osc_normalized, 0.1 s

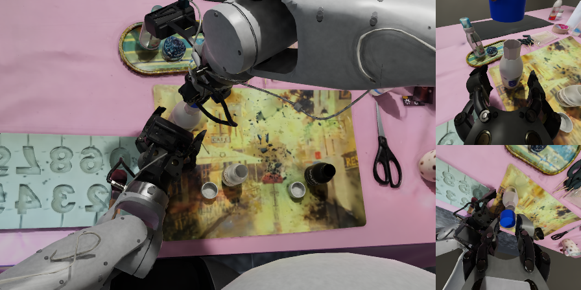R 392 32 184, 2 4 -100, 50 -87 -2, 34. L 372 40 76, 86 -45 -22, -46 -89 0, 78. Camera 157 210 849, 21 -29 -93, -8 -96 28

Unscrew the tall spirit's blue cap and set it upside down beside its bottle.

[-0.004, -0.003, 0.015, 0.133, -0.075, 0.066, 0.65, -0.046, 0.043, 0.053, -0.055, 0.035, 0.001, -0.31]
